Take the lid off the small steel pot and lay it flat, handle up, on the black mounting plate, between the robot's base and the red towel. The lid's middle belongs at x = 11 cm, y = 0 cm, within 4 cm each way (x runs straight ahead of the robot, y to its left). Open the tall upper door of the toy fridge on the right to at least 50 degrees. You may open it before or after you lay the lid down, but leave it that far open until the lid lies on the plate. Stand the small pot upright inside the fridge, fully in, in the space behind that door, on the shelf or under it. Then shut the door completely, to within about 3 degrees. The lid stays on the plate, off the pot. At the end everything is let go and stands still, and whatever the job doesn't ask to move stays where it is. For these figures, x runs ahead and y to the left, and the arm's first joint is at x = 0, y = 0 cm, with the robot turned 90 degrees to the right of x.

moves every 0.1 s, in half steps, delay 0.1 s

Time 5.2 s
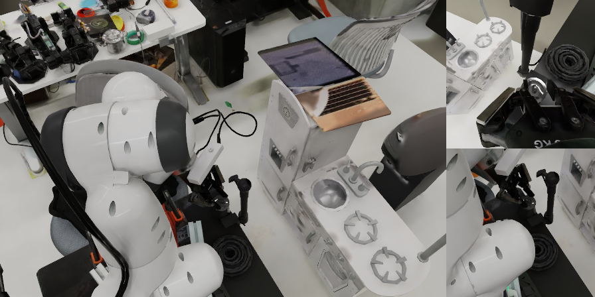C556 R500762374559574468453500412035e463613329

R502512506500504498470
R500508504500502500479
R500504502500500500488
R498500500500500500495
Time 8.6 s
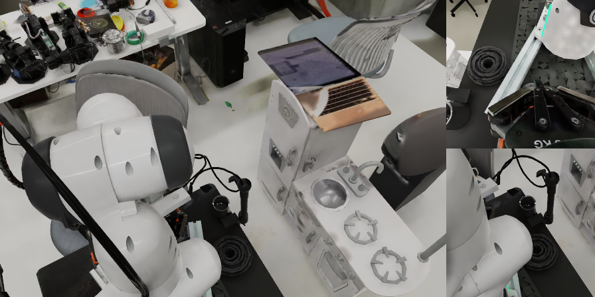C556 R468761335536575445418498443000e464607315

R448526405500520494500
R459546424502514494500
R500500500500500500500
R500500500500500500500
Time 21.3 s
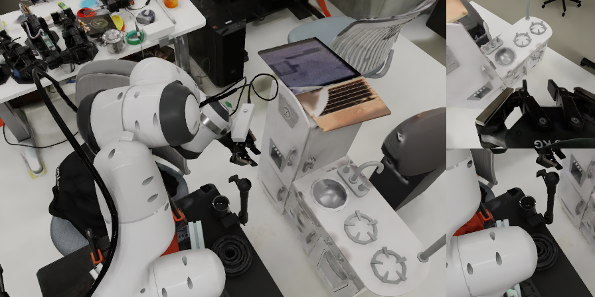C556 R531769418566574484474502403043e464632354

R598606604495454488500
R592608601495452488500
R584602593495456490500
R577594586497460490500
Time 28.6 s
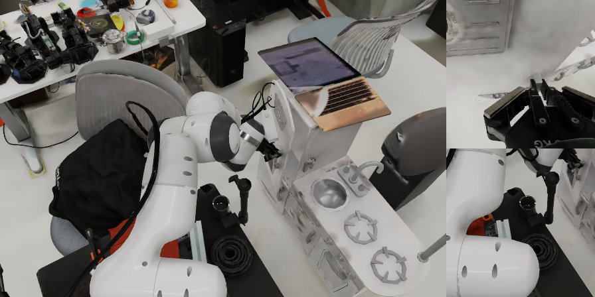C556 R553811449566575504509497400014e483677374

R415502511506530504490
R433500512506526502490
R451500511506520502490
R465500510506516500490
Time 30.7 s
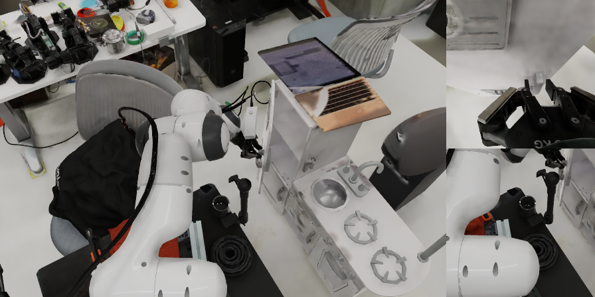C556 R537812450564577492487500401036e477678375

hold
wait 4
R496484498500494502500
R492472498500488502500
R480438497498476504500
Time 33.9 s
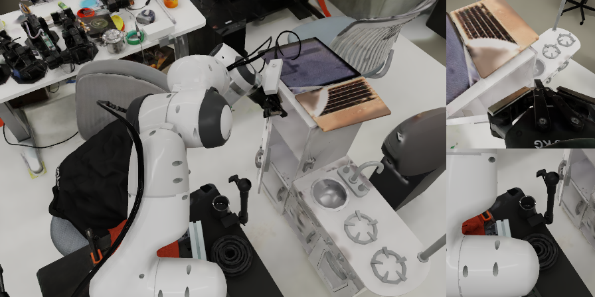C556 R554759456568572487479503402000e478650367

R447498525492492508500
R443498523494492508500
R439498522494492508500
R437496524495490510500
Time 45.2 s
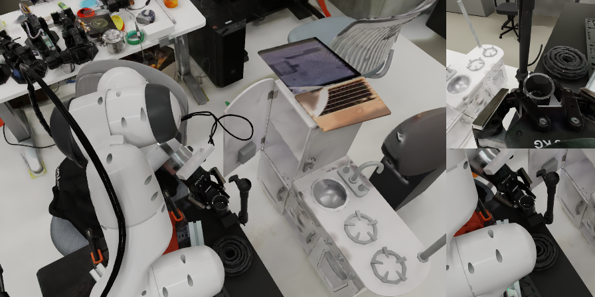C556 R500769375568553449440500420056e455629350

R498418504
R501396514498496500490
R505384524498490502490
R515396555496474502490
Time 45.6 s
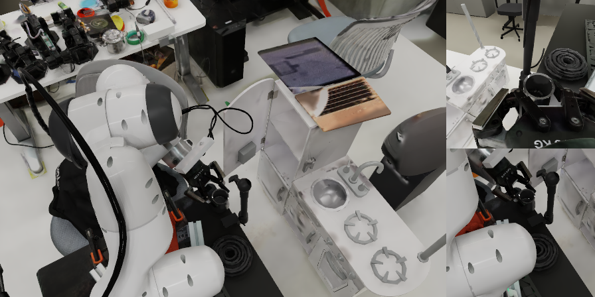C556 R500764378568553450440502420056e456626348

R523414579496460500490
R540438602494450500490
R551456613494444498490
R571482614494448500490
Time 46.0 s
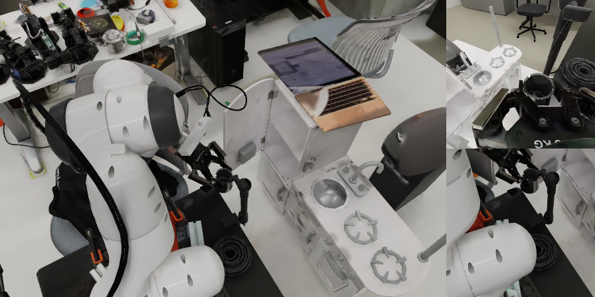C556 R504754393577554465457502410056e458622344

R591502609496454500490
R608522598494460500490
R621536589494466500490
R623544587494468500490
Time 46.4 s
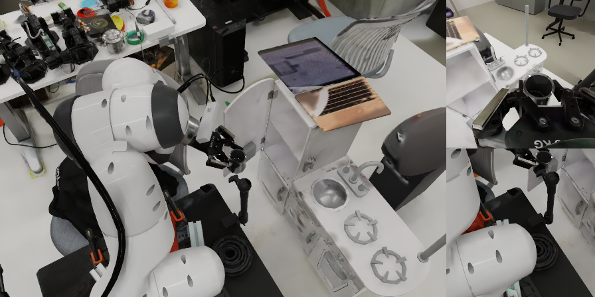C556 R515754408583553482478503403056e459624346

R622546591494468498490
R612550600494464498490
R605552608496462498490
R595556617496458498490
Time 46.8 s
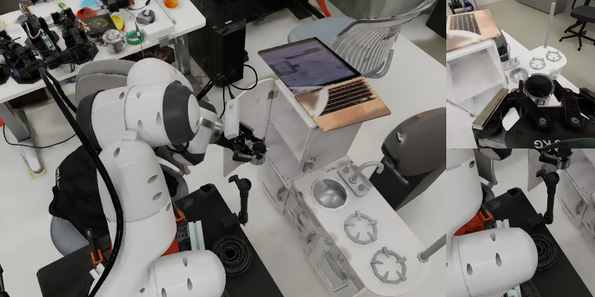C556 R535762423584554498496502400056e464632355

R589558623496456498490
R580560630496452498490
R574564634498450496490
R568564634500450496490
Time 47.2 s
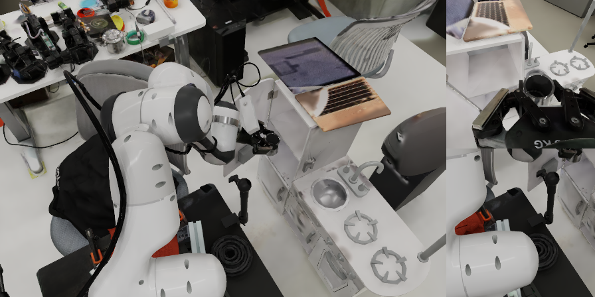C556 R548772439583554516519500402056e469644363

R566562634502452498490
R566560626502458498490
R567556620502464498490
R569552612502470498490
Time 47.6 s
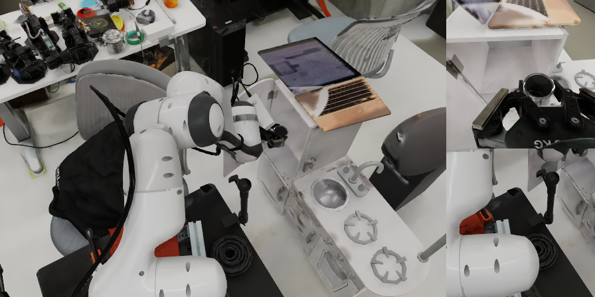C556 R557782455577554534540499408056e476659370

R568548606504476498490
R566544598504480498490
R564540592502484498490
R557536585500486498490
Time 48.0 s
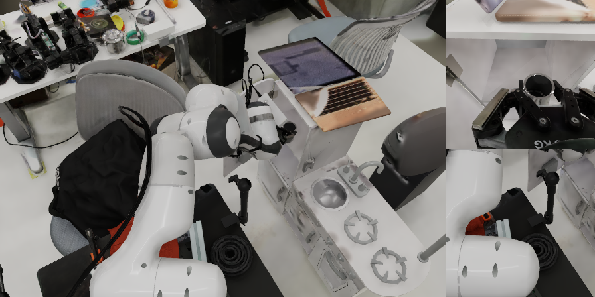C556 R567791467574554541549500413056e485674373

R551534579500488498490
R540532568502490500490
R532532560502492500490
R521534549502492500490
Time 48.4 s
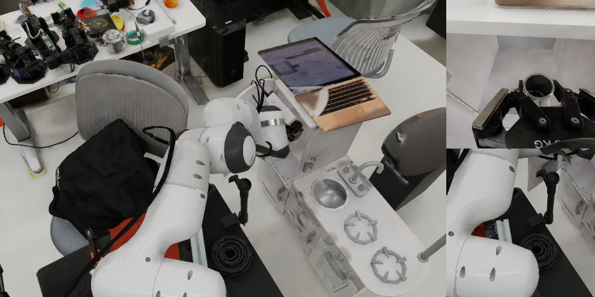C556 R575798474572554543552500414056e494688372

R514536541502494498490
R508532536502494498490
R504528530
R504518528
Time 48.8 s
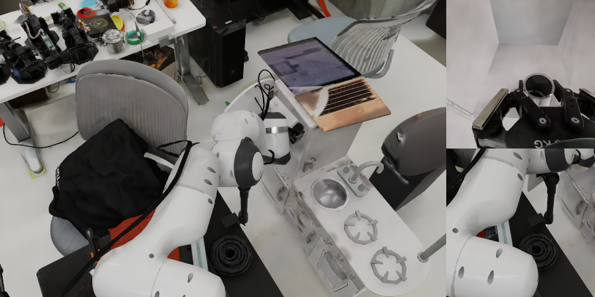C556 R577806476571554545553500415056e499698369

R506510526
R505498524
R503494518
R501494514
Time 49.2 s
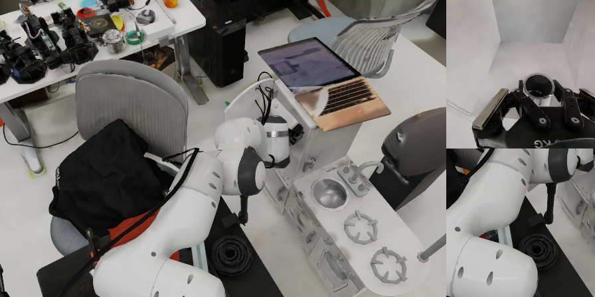C556 R578809478571554546554501416056e500705367

R499494510
R498494508
R498494508
R498494508
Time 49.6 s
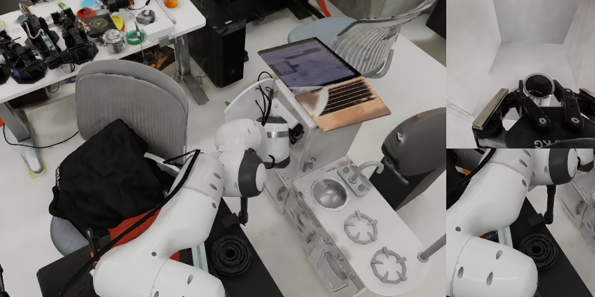C556 R578809479571553546554501416056e501706367

R500494506
R502494504
R504494502
R506494500
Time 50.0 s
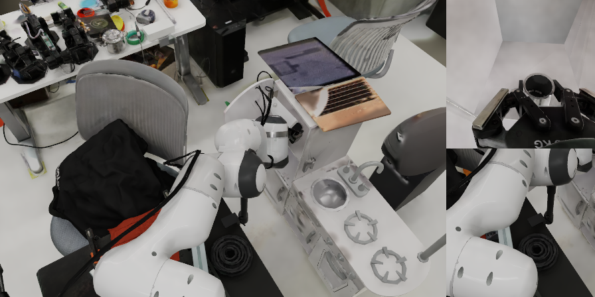C556 R577808480571554546555500416056e501706366

R504494500
R502496500
hold
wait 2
R500498500500500500523
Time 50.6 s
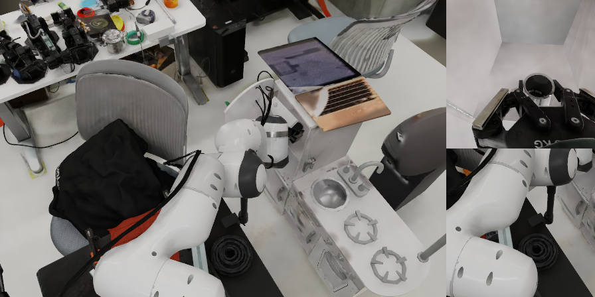C556 R578808480571553546554500416056e501706366

R500498500500500500523
R500498500500500500523
R500498500500500500515
R500500500500500500507
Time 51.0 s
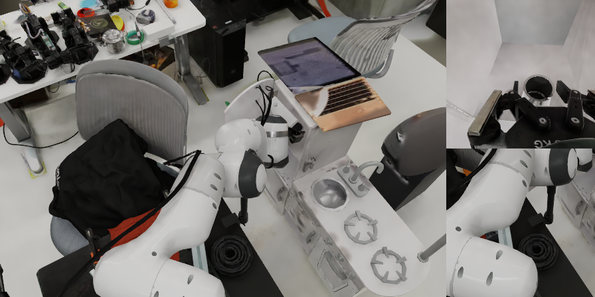C556 R578808480571553546554500416075e501706366

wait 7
R490494493
R479488487
R456472471
R433456456
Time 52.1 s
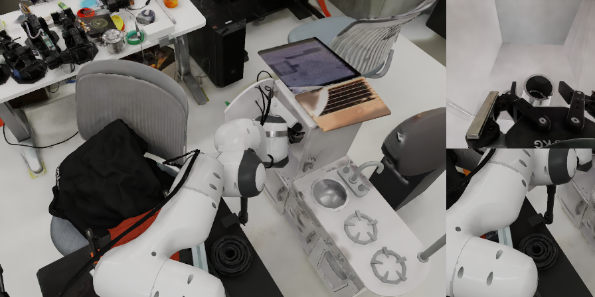C556 R577808480571553546554500416079e499704367

R416428433498504502492
R409406411498506504492
R413388389496512506485
R420380370496516506490
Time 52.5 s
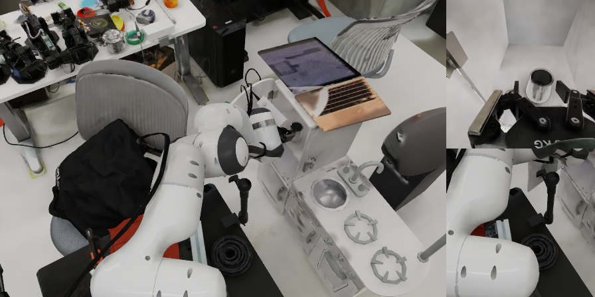C556 R566800477571550549556500417069e488690373

R426376358494520506482
R426374360494522506489
R425364378495526510478
R422356394497530512487e450312431
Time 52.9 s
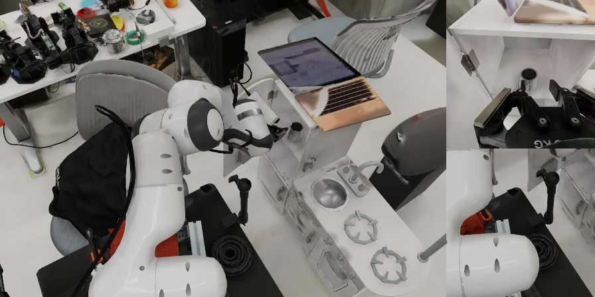C556 R556784464574552543551500414049e474666372

R425350418493534516473
R426348436491536519483
R425352458489536523469
R422358475489536525478
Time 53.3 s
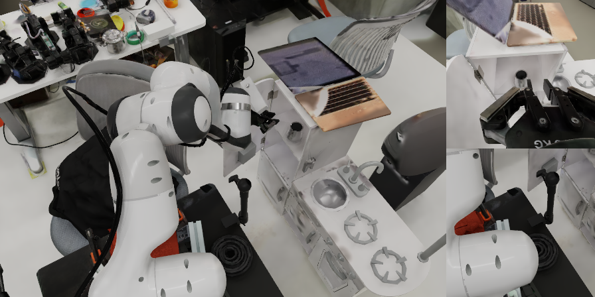C556 R547764458576557530535502406023e468646365

R418384501489526525482
R415408525489518525491
R415446555489506525495
R417472583491496525500
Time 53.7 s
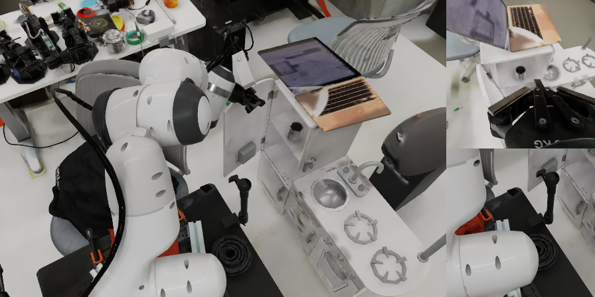C556 R533746460572567517522500403000e468634357

R422492601493492522500
R428504608495490520500
R440516606495490516500
R448526599495490514500
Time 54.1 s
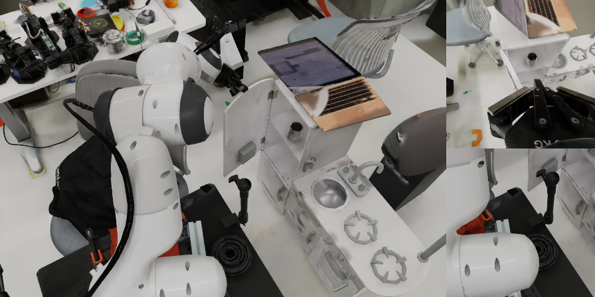C556 R519742473563576517527500404000e469636358

R465548580497494510500
R478566565498496508500
R493576547
R502578532
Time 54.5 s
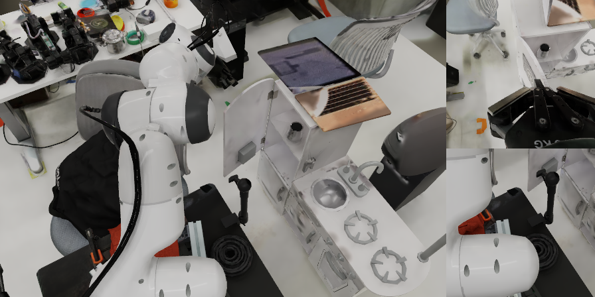C556 R512748482558580518531499405000e470644364

R506562526
R505546524
R503526522
R501512522506502502500
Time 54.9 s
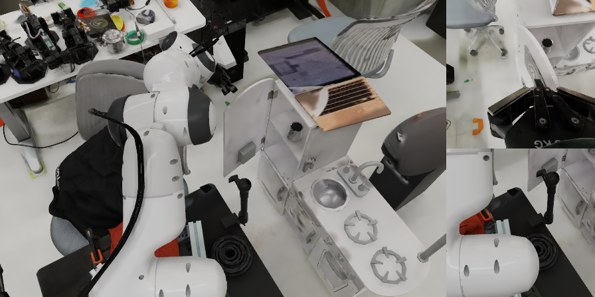C556 R512757484558580517531497405000e470650367

R501506520506502502500
R501504518506502502500
R501504514506502502500
R501504512504502504500
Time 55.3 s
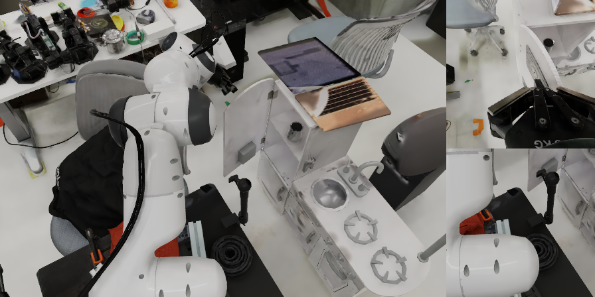C556 R512758485558580517531497405000e470652368

R501504512
R503504510
R500504506
R500504504
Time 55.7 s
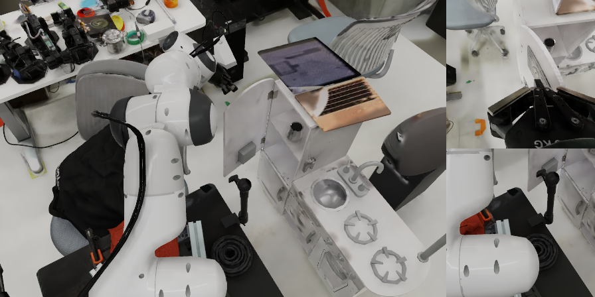C556 R512758486557580517530499405000e471652368

hold
hold
hold
hold
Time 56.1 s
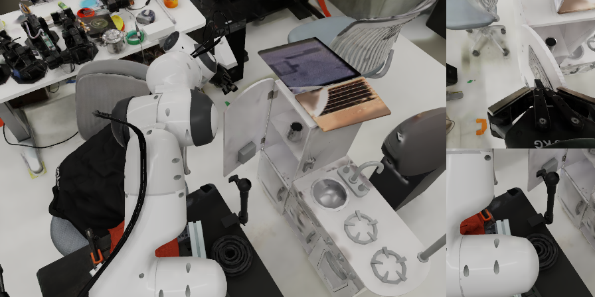C556 R512759486557580518530500405000e471653368

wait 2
R507498488500500498500
R517498477
R528500462502500496500
R539498448502500494500
R546492435501502490500
R548486427501502488500
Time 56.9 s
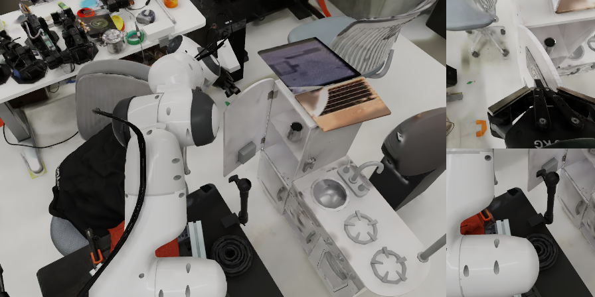C556 R515760485557580518530501405000e472653368

R553482419503506486500
R559480410503508484500
R563486408503510482500
R565490410501510482500
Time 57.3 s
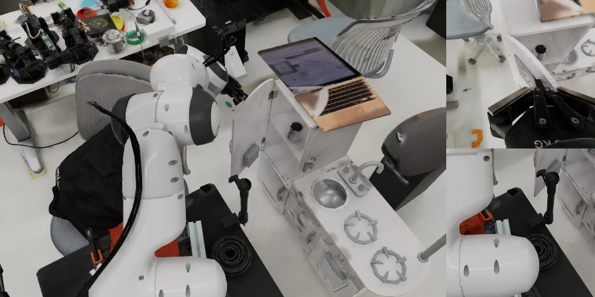C556 R524761476562576518527501404000e472649366

R563504418501510482500
R564516426501510482500
R564524436503508482500
R567532446503508482500
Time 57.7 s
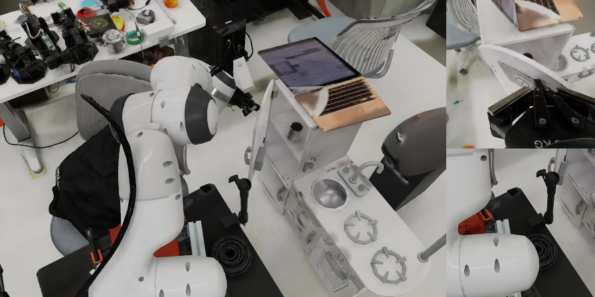C556 R534764467569571515521500402000e471647366

R570538458503504482500
R572542466503500482500
R577542475503496482500
R579540481503494480500
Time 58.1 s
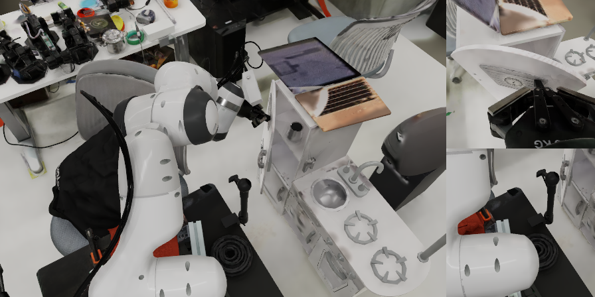C556 R544771460573567513518500402000e472651367

R578534491503492482500
R574530502503490482500
R567526510503490484500
R563524514503490486500
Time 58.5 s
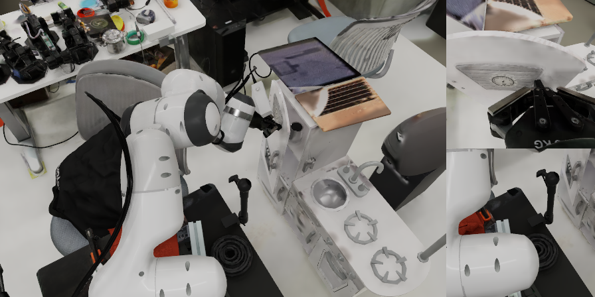C556 R554779456577562515519499402000e473658370

R557520517503492490500
R553516517504492492500
R547508517504492492500
R541502518502494494500
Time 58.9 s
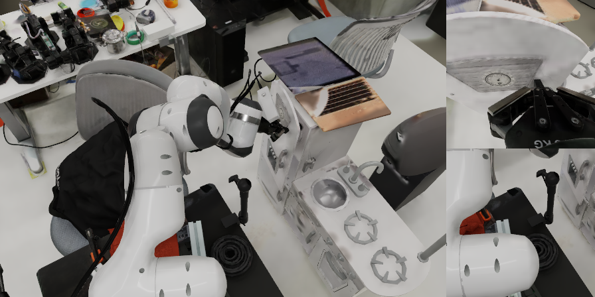C556 R561783457578560517521500402000e475664372

R535496516502494494500
R529492516502494494500
R525490515502494494500
R523488513500494494500
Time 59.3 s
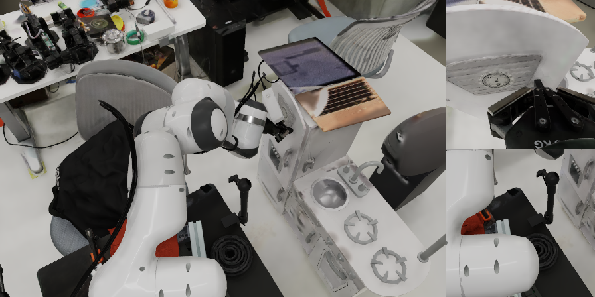C556 R565785458578559518522500402000e477667373

R519488511500496496500
R517488509500496496500
R515488509500496496500
R510490507500496496500
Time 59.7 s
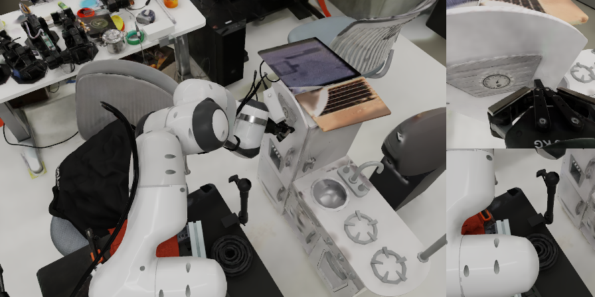C556 R566785458579559518522501402000e477667373

R510490507500496496500
R508490508500496496500
R508492506500496496500
R508494504
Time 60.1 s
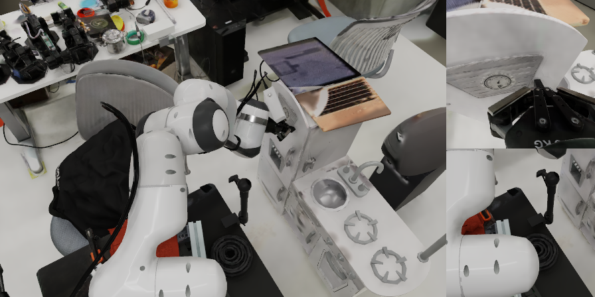C556 R567784459579558519523500403000e478668373

R506496502
hold
hold
hold
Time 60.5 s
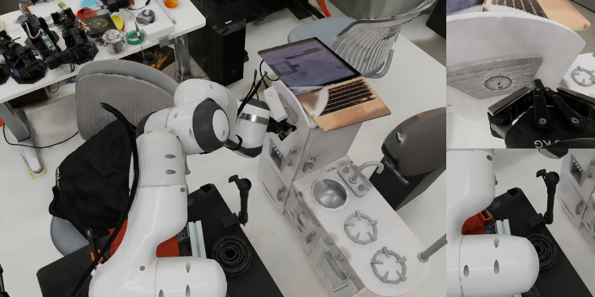C556 R568783459579558520524500403000e478668373

hold
R490496493
R481492487
R460482468498502502524
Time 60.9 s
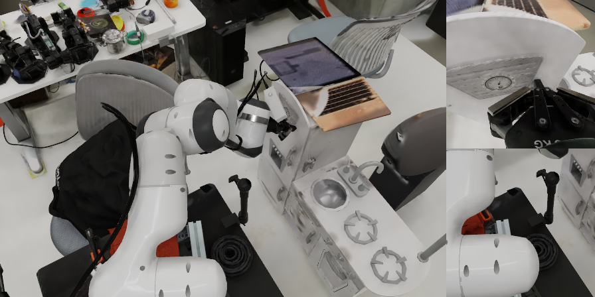C556 R568784459579558520524501403000e477667373

R439472451496504504524
R424460436496508506540
R416448427497510510540
R421446424495512510540
